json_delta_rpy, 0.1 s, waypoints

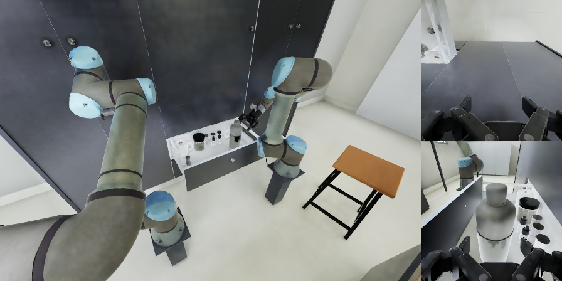R 337 -268 151, -15 85 -50, 99 17 0, 87. L 381 441 433, 49 0 -87, 0 100 0, 88. Camera -400 377 821, 68 -37 -63, -48 -88 0

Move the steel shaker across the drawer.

{"right": {"position": {"x": -3.7, "y": 25.1, "z": -14.4}, "rotation": {"roll": 0.1, "pitch": 0.3, "yaw": 0.0}}}
